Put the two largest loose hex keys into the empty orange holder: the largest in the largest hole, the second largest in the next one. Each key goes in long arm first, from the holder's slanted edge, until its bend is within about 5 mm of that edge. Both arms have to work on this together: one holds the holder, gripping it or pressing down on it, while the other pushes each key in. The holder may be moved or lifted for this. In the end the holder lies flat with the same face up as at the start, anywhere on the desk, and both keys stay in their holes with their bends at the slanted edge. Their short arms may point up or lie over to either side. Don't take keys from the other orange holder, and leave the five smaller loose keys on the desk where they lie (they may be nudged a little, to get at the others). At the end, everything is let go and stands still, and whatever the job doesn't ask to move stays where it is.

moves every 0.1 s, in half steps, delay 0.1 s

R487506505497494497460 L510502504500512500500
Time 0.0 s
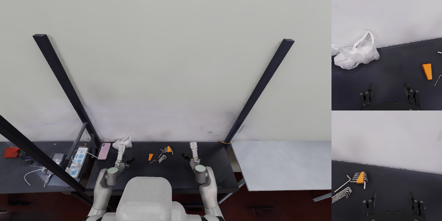C546 R549747385488554583599498515070e577742261 L437761381512561578599499485070e408747259

R476510511494488497460 L521504506500524500500
R463514520493482496460 L526506510501532501500
R456518525493478493473 L532508513501536501500
R453520525493478493485e539476558 L532512513499538501500e420448540
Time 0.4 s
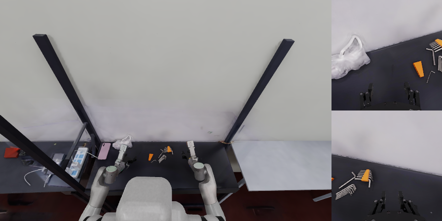C546 R543750387482558579597497525023e579741266 L443761382527560575594499467070e399742262

R454518526491478495494e539474561 L532510513500538500500e428446546
R459518527493478493500 L528510514503538503500
R457516529493478493500 L530512514500538503500
R456518527493478493500 L530512514500536503500
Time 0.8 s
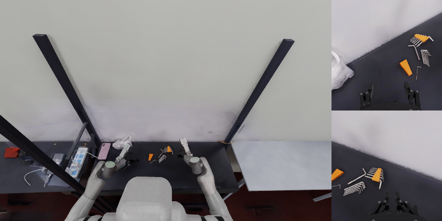C546 R533755391471564571591496541013e585737278 L451763384548559564581498441070e387733270

R457518529493480493500 L530510517501536501500
R457518529493480493500e518462569 L532512516501538501500
R456518527493478493500e517458570 L530512517501538501500
R463518531494478492500 L530510517501538501500
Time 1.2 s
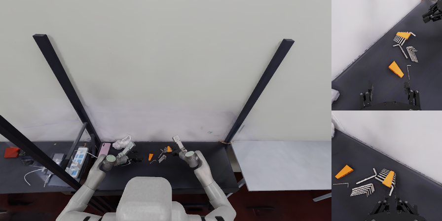C546 R522761395462570561583497555013e587731290 L458766386564559549561499421070e384728282

R460518531494480492500 L533510517500536500500
R459520530493480493500 L535512518501536499500
R453518527493478496500 L535512518501538499500
R459518527494480495500 L532514516500536500500
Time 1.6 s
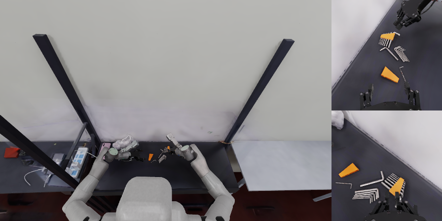C546 R513766400457575550574497568013e587725302 L466768388576558529536499407070e388725295

R464518524495484493500e484460556 L528512517503530500500
R472512518496488496500e488466543 L520510513501522499500
R482508516497488494500 L516510509500520500500
R484510515497488497500 L513510507500518500500
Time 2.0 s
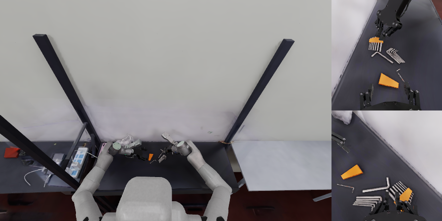C546 R507770403454578541565498576013e583718312 L471771390581558513516500401070e396723306

R485510511497490497500 L510508507500516500500e520476537
R491508510497492497500 L507508504500514500500e514474535
R490506507499494499500 L504506504500512503500
R492508506497494497500 L504506504501512501500
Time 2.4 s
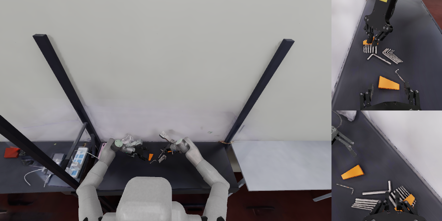C546 R504773405452580536560499580013e581715316 L473773391582557504505500400070e400720313

R492510503497490497500 L504508501500516500500
R493510505497490497500 L503512503500516500500
R497506506499494499500 L503506506500510500500e518476528
R499500504 Le503482514
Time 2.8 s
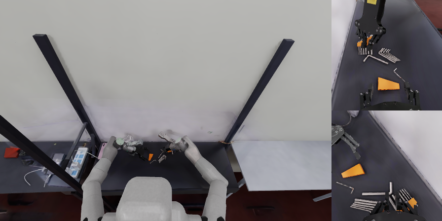C546 R503775405451582531555501583013e579713319 L474774391582557495494500400070e405718318

L494504500
hold
hold
hold
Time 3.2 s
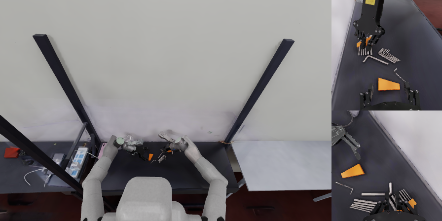C546 R503775405451582531555501584013e578713320 L474774391582557494493500400070e406716320

hold
R489514506 L506512500
R481524512 L510522498
R478526509 L514524497
R482520508500498500500 L511520497
R489514506 L507514498e500492506
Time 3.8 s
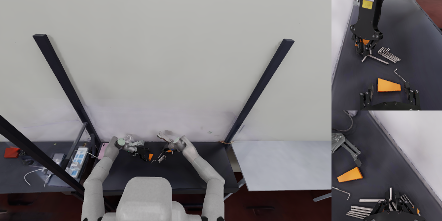C546 R500779407451582531554500584013e574713321 L475778391582557494493500400070e408717320

R493512505 L504512498e499488507
R493512505 L497514500
R493514502 L500512500
R493514502 L504510501
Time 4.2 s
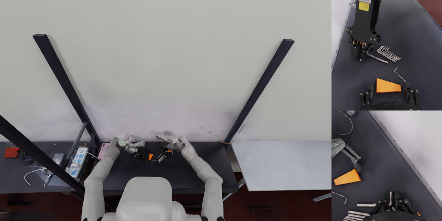C546 R498781408451581531554500584013e572714322 L476780390582557494493500400070e409716321

R496512502 L504508498
R497510500 L501508499
R499510499 L501508499
R499508499499498499488 L501506499500500500472e499490504
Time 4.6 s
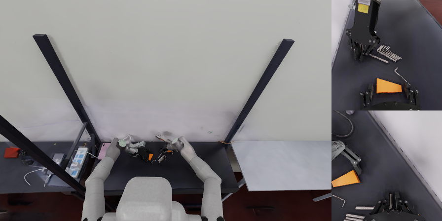C546 R498783409451581531554500584013e570714322 L476782390582557494493500400070e409716321

R500506497499498499488 L501504499500500500472e496490504
R500500500500500500495 L494502500500500503482
L497500500500500503487
L499502501500500500487
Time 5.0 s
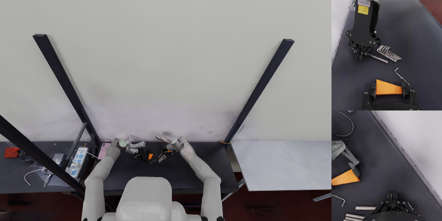C546 R497784409451582530553500585004e570714322 L477782390582557495493500400056e409715322

L499502501500500500487
hold
hold
hold
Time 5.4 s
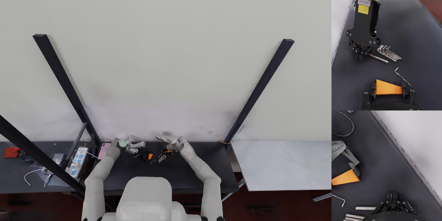C546 R497784409451582530553500585004e570714322 L477782390582557495493500400056e408715321

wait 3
R500492500 L494490497500492500490
R500484500 L490478496500486500490
R499472501500512500497 L474478487500480500490
R497464503500522500497 L461480486501476499490
R487466496501528501497 L458498481500476497490
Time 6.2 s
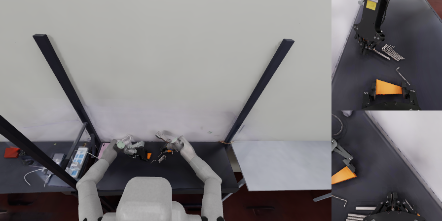C546 R498780409454582533559500581005e570715321 L473779390581558505506500400056e399715316

R486470492501534501497 L464512483499476499490
R471480487499534501497 L480520487499480499490
R461490483497534503497 L491518492499482499490
R457506482499534504497 L500508494499490499490
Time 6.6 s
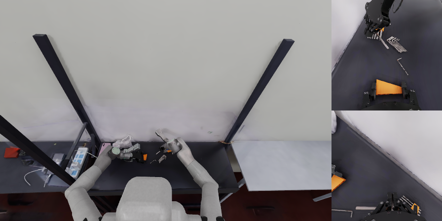C546 R497774410466582545578498563005e566723316 L467782388579558519523500403056e389716307

R455520481497534506497 L501502496
R459528479497534506497e429538465
R462526482497530506497e444522475
R475520488499520501497
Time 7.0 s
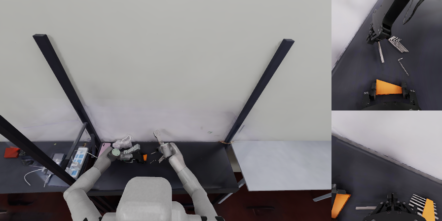C546 R491777408477581553591499541005e552732309 L467782388579558521526500403056e388716305

R480516492499516501497
R486514495499514501497
R486516492499512501497e487498502
R488512495499512501497e499494507
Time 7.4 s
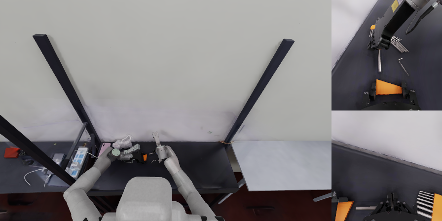C546 R488780406483582555596501529005e545734307 L467782388579557521526500403056e388716305

R494510500
R494508503
R493506499
R494500500e507494510
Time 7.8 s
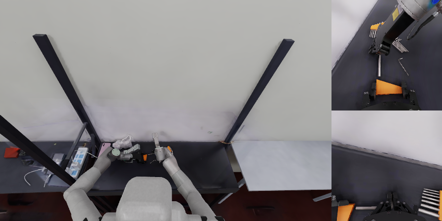C546 R487783406485582555597501525005e545734307 L467782388579557521526500403056e388716305

R496498502e507494510
R503498506
hold
hold
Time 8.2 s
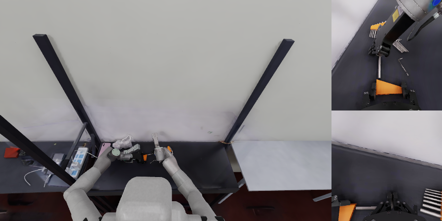C546 R487783406485582555597501525005e546733308 L467782388579557521526500403056e388716305

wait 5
R496500499500498500497
R490500499500496500497
R490500499
R493500499e516486518
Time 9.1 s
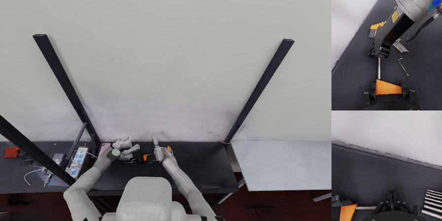C546 R486783406484582555596501527005e546733309 L467782388579557521526500403056e388716305

R494500497e521484522
R497498500
R494498500
R494500500
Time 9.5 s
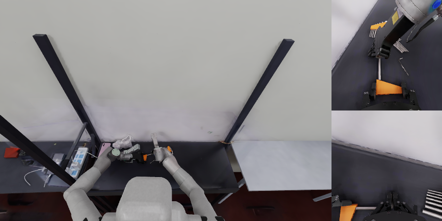C546 R485783406485582555596500527004e549731311 L467782388579557521526500403056e388716305

R496500499e512488514
R494500497e515486516
R496498502
R496498502
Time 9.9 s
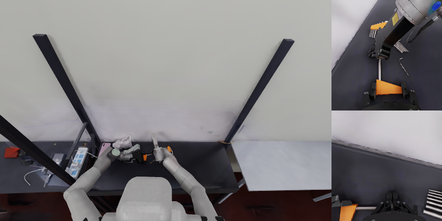C546 R485784406485582555596500527004e551729313 L467782388579557521526500403056e388716305

R496500499
R496500499
R496500499e508488512
R496498499e509486514
R500496503
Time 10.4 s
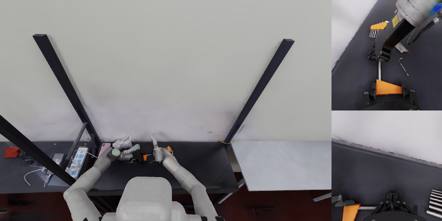C546 R484784405484582555596501527005e551728314 L467782388579557521526500403056e388716305

R497496500
R496498499
R496498499
R496498499
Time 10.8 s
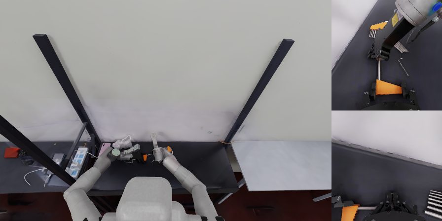C546 R484783406484582555596500527004e552728315 L467782388579557521526500403056e388716305

R496498499
R496498499
R496498499
R496498499
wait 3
R489500498
R480500495
R469500493
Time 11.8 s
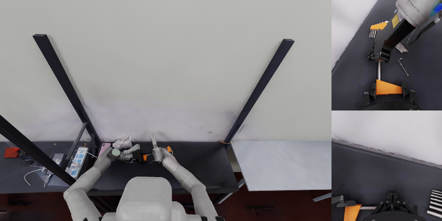C546 R482783405484582555596501527005e550728315 L467782388579557521526500403056e388716305

R463500490
R460500488
R466500490e482488511
R473502494e489484515
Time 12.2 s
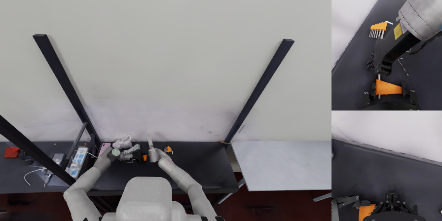C546 R475783403484582555596501527005e546727315 L467782388579557521526500403056e388716305

R482500499
R486500498
R487500496
R487500496
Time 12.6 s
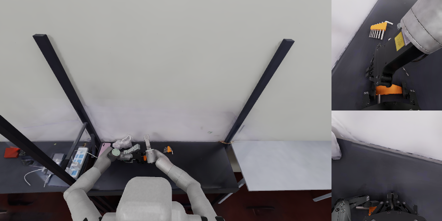C546 R471783402484582555596501527004e544725317 L467782388579557521526500403056e388716305

R486500498e495488512
R489500498e498484514
R497498503
R497498503
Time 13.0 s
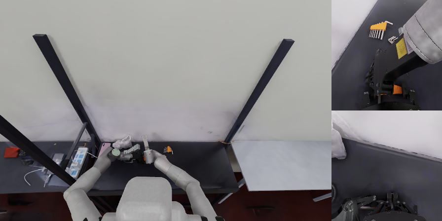C546 R468783401484582555596501527004e542724318 L467782388579557521526500403056e388716305

R499500501500500500514
R499500501500500500508
hold
hold
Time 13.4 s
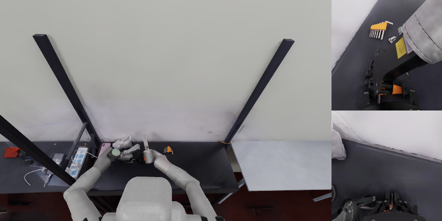C546 R468783401484582555596500527011e542723318 L467782388579557521526500403056e388716305

hold
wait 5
R504484498
R510470498
R529460494496492496500
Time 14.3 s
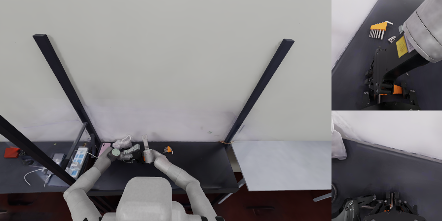C546 R468781401484582555596500527010e543723319 L467782388579557521526500403056e388716305

R546460491488484492500
R565468494484478488490e559466530
R573476494484474485490e564452534
R583486498484474482500
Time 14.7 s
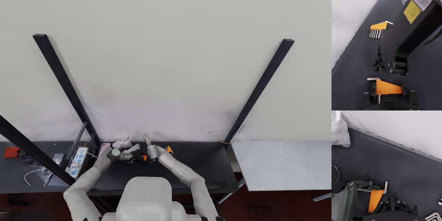C546 R475776396481589542591500541003e551720322 L467782388579557521526500403056e388716305

R580494495482474484500
R573504494482476484500
R566508496487480485500e540434531
R554506501490484488500e534430531
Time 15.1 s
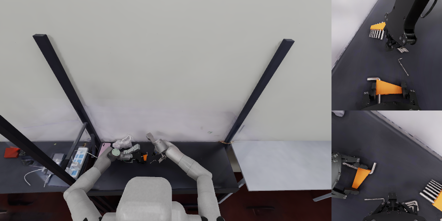C546 R487776392482595525581499559000e559711327 L467782388579557521526500403056e388716305

R551502509492486488500
R543504507494486489500
R534506504494488489500
R531504507495492490500
